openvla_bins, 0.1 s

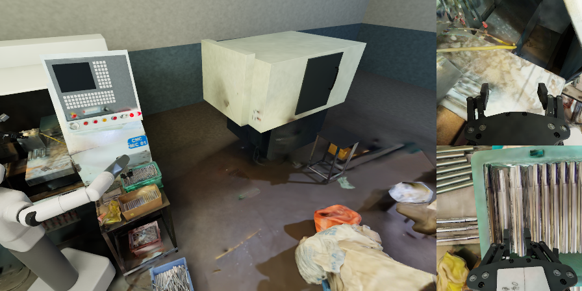R -714 251 1700, -19 51 84, 88 -28 37, 18. L -1362 -69 1503, 41 5 91, 86 30 -40, 68. Camera 1383, 0 -80 -60

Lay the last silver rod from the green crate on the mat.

130 128 129 128 126 127 63 128 128 128 128 128 128 250
